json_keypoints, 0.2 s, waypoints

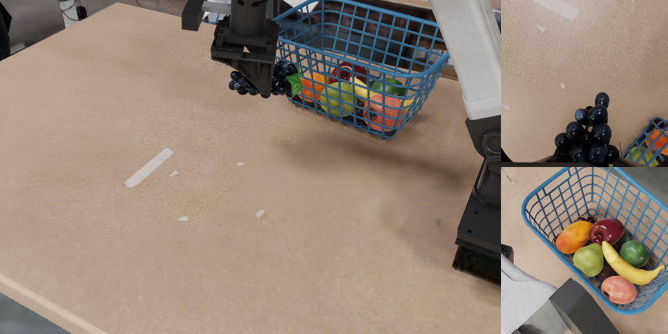R 399 -62 161, 11 -1 -99, 41 -91 6, 63. Camera 20 642 605, 40 -67 -63, -86 -50 -1
{"arm": {"points": [385.4, -60.6, 279.9, 382.3, -24.2, 158.4, 415.8, -99.6, 163.0]}}

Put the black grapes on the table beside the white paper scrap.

{"arm": {"points": [390.0, -48.1, 262.9, 400.9, -31.3, 142.7, 418.1, -70.0, 146.3]}}
